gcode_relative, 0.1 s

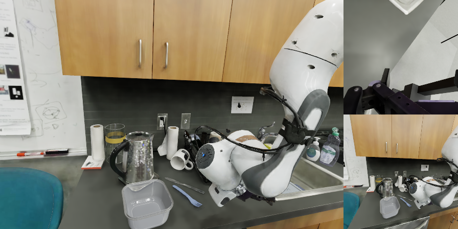R 293 -42 229, -14 -75 -65, -87 -22 44, 87. Camera 55 516 670, 80 -54 -26, -55 -84 6

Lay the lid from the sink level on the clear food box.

G91 G1 X-1.6 Y-12.6 Z-0.9 A1.1 B-0.8 C-1.4 S86.6
